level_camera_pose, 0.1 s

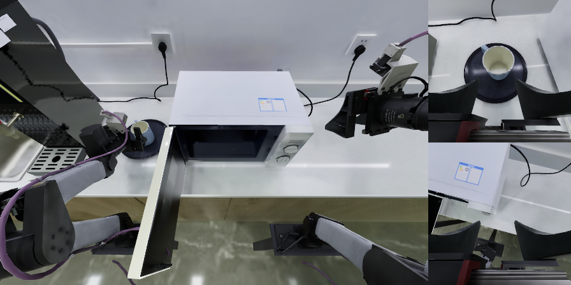R 340 326 285, -21 63 75, 97 2 25, 86. L -342 573 411, 11 41 91, 99 -1 -11, 86. Camera 668, 0 83 56, 100 0 0
R585582321479563575597502525086 L414643353511541591599499489086

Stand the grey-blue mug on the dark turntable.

R585582321479563575597502525087 L414633345511547588599500488087
